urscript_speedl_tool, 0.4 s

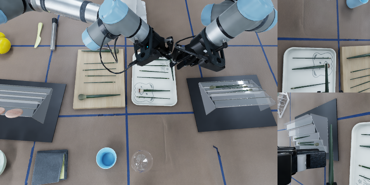R 156 589 426, 69 72 3, -72 69 -3, 8. L 175 568 371, -44 90 -2, -90 -44 -3, 33. Camera 808, 5 91 41, 100 -6 0

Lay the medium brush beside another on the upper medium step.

speedl(in_tool([0.000, 0.000, 0.000, 0.00, 0.00, 0.00]), a=5) # right
rq_move(254) # right
speedl(in_tool([-0.010, -0.005, 0.035, 0.00, 0.00, 0.00]), a=5) # left
rq_move(189) # left
